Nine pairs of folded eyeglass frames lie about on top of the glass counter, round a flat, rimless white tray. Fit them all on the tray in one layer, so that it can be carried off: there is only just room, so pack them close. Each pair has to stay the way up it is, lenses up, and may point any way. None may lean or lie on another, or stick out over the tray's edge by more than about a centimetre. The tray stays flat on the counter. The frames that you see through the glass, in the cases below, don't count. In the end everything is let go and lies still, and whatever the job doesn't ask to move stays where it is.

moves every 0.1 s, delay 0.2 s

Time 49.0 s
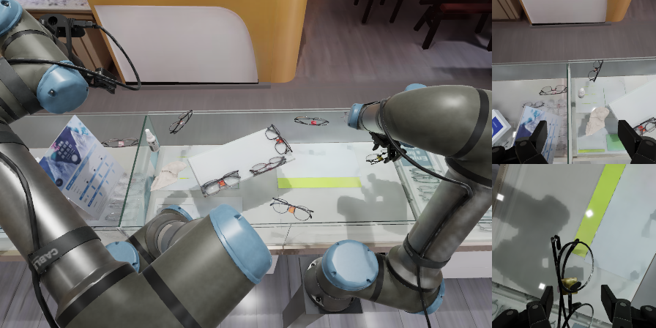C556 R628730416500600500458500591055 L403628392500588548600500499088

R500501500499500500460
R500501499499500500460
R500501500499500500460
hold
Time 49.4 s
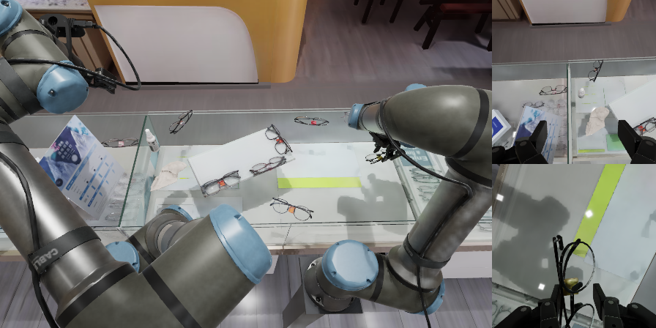C556 R628730416500600500458500591044 L403628392500588548600500499088

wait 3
R499501499
R499500499
R499494499
R499488499
R500487500
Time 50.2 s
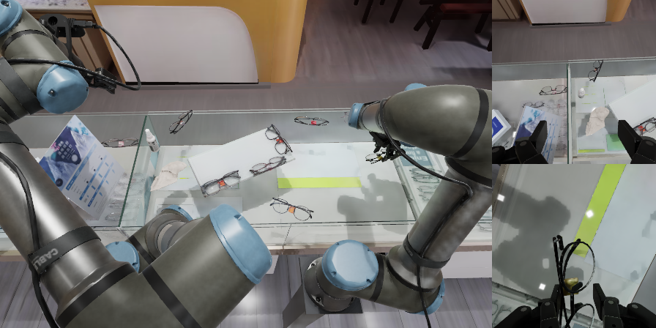C556 R628730416500600499458500591044 L403628392500588548600500499088

R500486501
R500485501
R500481501
R500482501
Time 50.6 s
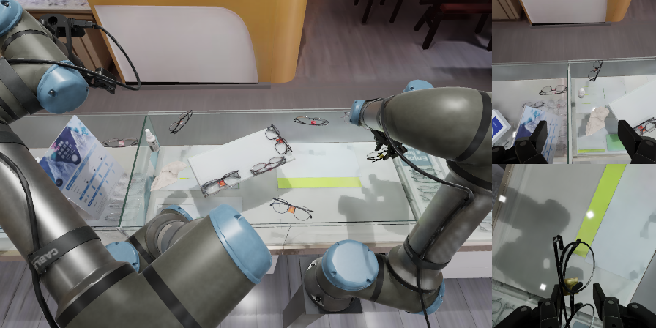C556 R628726415500600499458501591044 L403628392500588548600500499088

R500482501
R500484501
R500490501
R500496501
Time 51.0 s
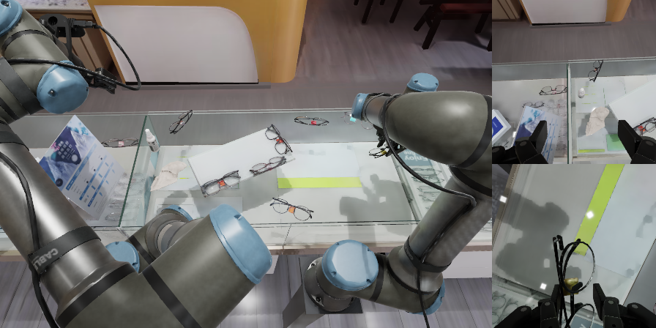C556 R628720415500600499458501591044 L403628392500588548600500499088

hold
hold
R493499505501497500490
R475499517501488500490
R447499531500475500490
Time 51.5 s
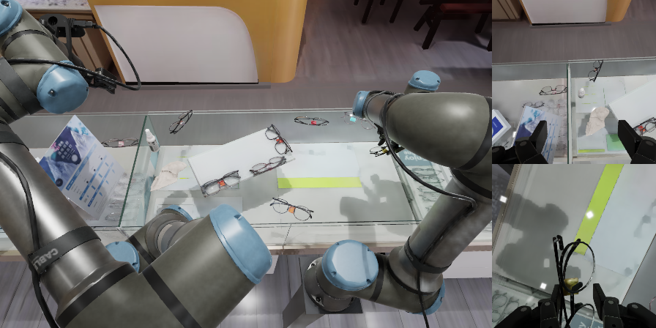C556 R628718416500600499458501591044 L403628392500588548600500499088

R417499543500463500490
R392500547500454500490
R373500544500448500490
R359500535499444500490
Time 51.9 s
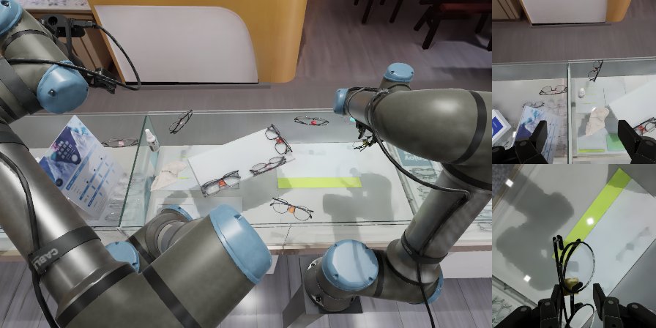C556 R607718426500600500431500572044 L403628392500588548600500499088

R353500521499443500490
R355501507500444500490
R367501494500448500490
R386500487500455499490
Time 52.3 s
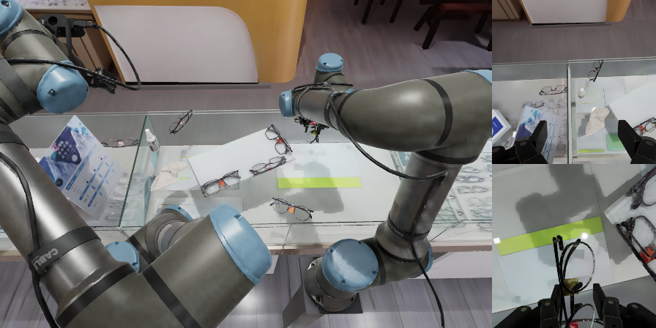C556 R556718436500600499401500511044 L403628392500588548600500499088

R412500484500466499490
R445500488500479500490
R477501494500491500490
R495501498
